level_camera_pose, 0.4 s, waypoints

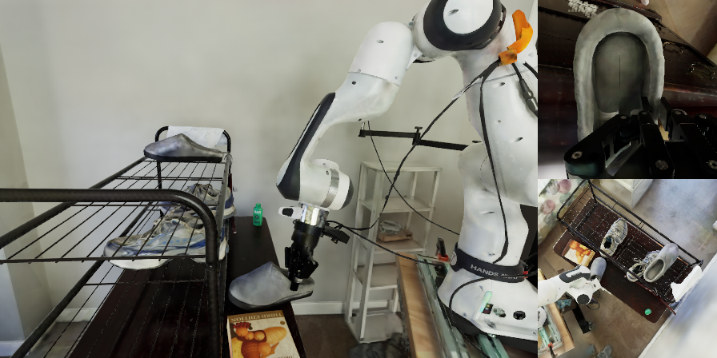R 89 462 602, -23 92 -32, 42 -20 -88, 16. Camera 510, 1 27 96, 100 -5 0
R522615401477592468542480412016

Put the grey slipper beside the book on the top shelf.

R525611401477592468542480412000
